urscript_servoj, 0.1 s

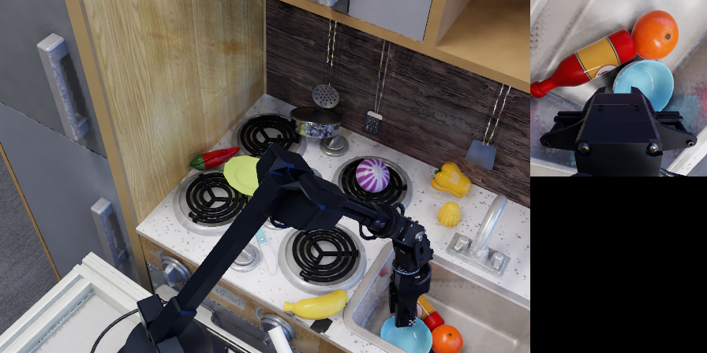R joints -27 38 7 -18 49 34, 300 -195 -34, -19 -20 -96, -71 -64 27, 24. Camera -228 -323 874, 52 38 -76, 59 -81 0
servoj([-0.4626, 0.6611, 0.1284, -0.3205, 0.8558, 0.5950])
rq_move(140)

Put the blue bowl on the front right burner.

servoj([-0.4541, 0.6930, 0.1149, -0.3396, 0.8228, 0.5977])
rq_move(141)
